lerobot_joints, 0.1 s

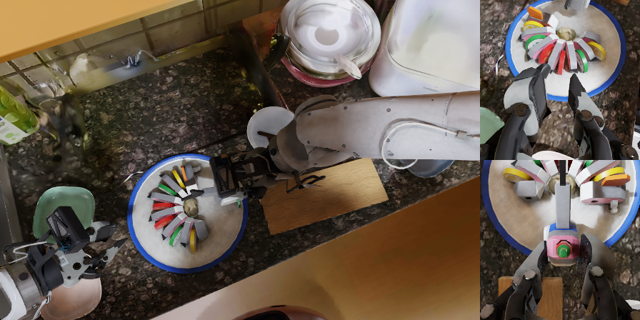R joints 34 -63 -60 -96 -5 -27 -3, 425 -58 89, 5 66 -75, 100 -8 0, 32. L joints -31 -25 58 -105 26 -28 17, 398 178 130, 26 -82 -51, -95 -31 1, 18. Camera 238 -5 812, 31 -12 -94, -35 -94 0
{"right_j1.pos": 34.2, "right_j2.pos": -62.6, "right_j3.pos": -59.9, "right_j4.pos": -95.5, "right_j5.pos": -4.9, "right_j6.pos": -26.9, "right_j7.pos": -3.0, "right_grip.pos": 27, "left_j1.pos": -31.1, "left_j2.pos": -25.1, "left_j3.pos": 58.2, "left_j4.pos": -104.5, "left_j5.pos": 26.0, "left_j6.pos": -28.3, "left_j7.pos": 17.0, "left_grip.pos": 15}

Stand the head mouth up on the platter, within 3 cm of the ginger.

{"right_j1.pos": 33.8, "right_j2.pos": -62.9, "right_j3.pos": -59.8, "right_j4.pos": -95.2, "right_j5.pos": -5.0, "right_j6.pos": -27.1, "right_j7.pos": -3.1, "right_grip.pos": 0, "left_j1.pos": -30.2, "left_j2.pos": -25.3, "left_j3.pos": 57.8, "left_j4.pos": -103.3, "left_j5.pos": 26.9, "left_j6.pos": -28.9, "left_j7.pos": 18.7, "left_grip.pos": 15}
